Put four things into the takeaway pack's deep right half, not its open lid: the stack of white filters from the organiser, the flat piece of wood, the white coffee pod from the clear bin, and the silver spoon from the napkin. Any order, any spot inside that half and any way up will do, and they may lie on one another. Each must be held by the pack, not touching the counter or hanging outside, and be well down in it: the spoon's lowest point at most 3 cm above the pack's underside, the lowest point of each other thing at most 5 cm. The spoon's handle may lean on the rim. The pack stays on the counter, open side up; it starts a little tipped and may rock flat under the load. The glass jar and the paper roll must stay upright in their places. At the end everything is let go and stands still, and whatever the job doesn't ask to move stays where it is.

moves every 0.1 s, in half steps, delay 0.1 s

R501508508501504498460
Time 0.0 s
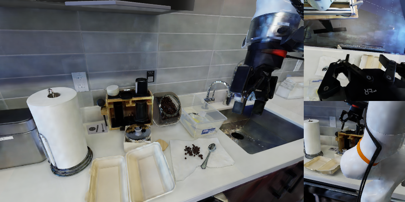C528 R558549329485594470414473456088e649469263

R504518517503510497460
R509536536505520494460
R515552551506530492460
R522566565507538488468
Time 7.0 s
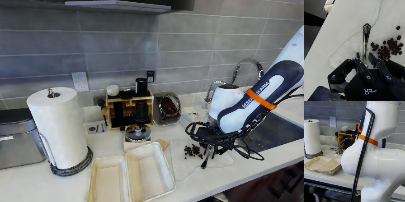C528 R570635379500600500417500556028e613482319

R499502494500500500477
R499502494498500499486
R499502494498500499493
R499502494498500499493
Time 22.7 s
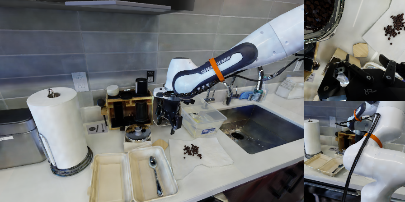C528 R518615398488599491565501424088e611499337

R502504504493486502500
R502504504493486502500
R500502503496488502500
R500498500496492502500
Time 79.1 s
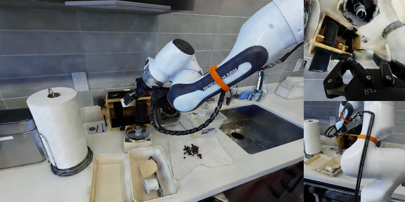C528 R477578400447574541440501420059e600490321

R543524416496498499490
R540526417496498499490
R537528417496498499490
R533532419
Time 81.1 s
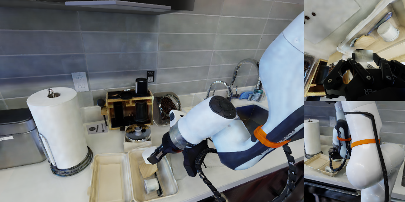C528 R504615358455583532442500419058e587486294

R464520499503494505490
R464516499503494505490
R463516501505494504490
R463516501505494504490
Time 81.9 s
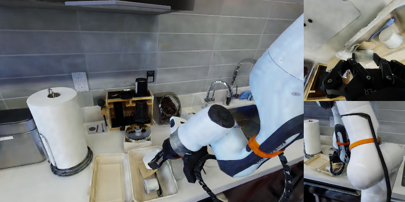C528 R504621357455584532441500419058e582490292

R459502503503492505530
R460500501503492505522
R463502501503492505514
R463504501505494504506
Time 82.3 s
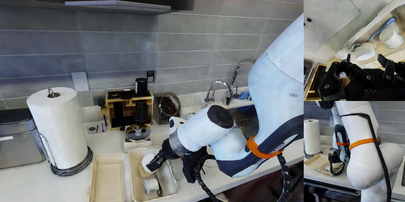C528 R504621358455583532441500419085e581490292

R463504501505494504500
R463504501505494504500
R464504499505492504500
R464504499505492504500
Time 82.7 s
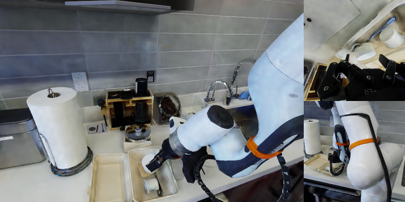C528 R504621358455583532441500419088e581490292

R464504499505492504500
R464504499505492504500e483518499
R464502499505492504500e483518499
R465504495503492503500
R468506492503492503500
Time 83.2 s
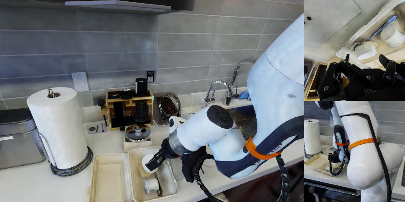C528 R503620359455583533441500419088e581490292

R468506495503492503500
R470506496503492503500
R469506493503492503500
R469506493503492503500
R469506493503492503500
R469506493503492503500
R469506493503490503500
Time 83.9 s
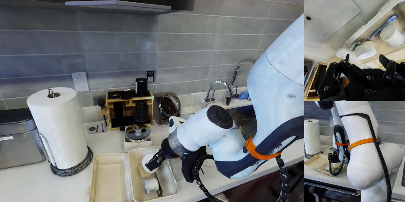C528 R503620359455583533441500419088e581491292

R471506494503492503500
R476504498502494501500
R480502502
R483500502
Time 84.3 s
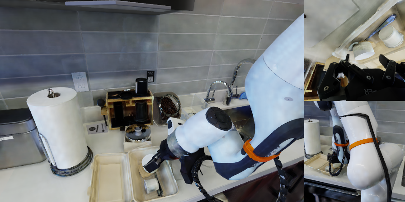C528 R501621357454582532443500418088e580491292

R486500504
R486502504
R486502504
R486502504
R486502504
R486500504
R488502505
R493502505
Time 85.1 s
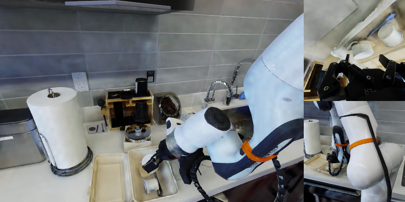C528 R500621357453582532443500418088e580492292

R496502502
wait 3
R498486499
R501474498
R508446496
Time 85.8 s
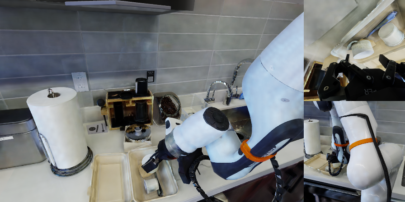C528 R499621358453582532444500417088e580492292

R516418493
R526388488
R537366481
R543366476
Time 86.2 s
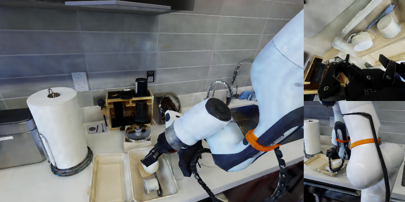C528 R498612358451581532446501416088e587486294

R547374474
R548402477
R546430479
R539464481
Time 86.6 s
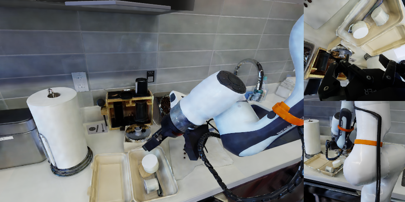C528 R500594357450581532445499417088e604476296

R534488481498502493500
R528500484498502493500
R525504489498504496500
R523504491
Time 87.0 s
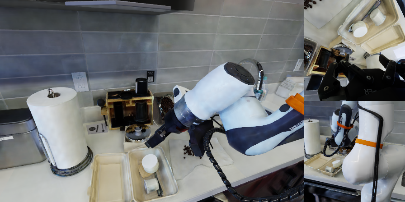C528 R502591356451581532445500416088e609474296

R520502491
R519502490
R517500488
R516500487
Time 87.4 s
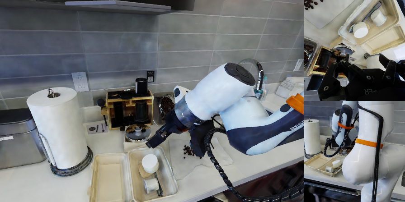C528 R503591356451581532445500416088e609474296

R516500490
R516500490
R516500490
R516500490
R516500490
R516500490
R512498492
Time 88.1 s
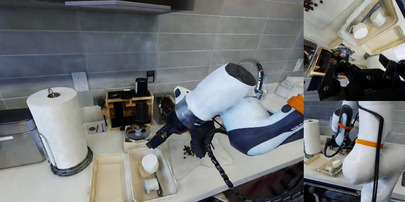C528 R504591356451581532444500417088e609473295

R509498495
R507498498
R506500499
hold
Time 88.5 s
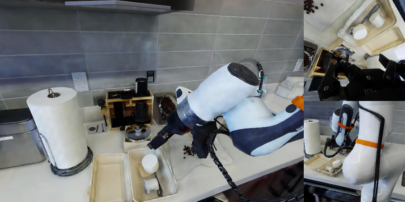C528 R504591355452581532444499417088e610473295

hold
hold
hold
hold
hold
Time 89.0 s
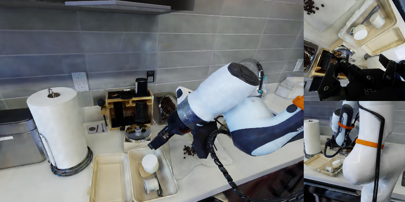C528 R505591355452582532444500417088e611473295

hold
hold
hold
hold
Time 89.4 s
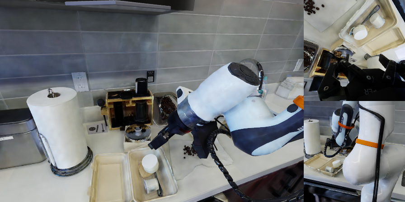C528 R505591355452582532444500417088e611473295

hold
hold
hold
hold
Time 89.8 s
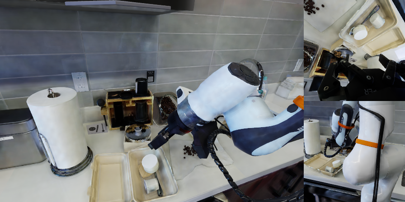C528 R505591355452582532444500417088e611473295

done
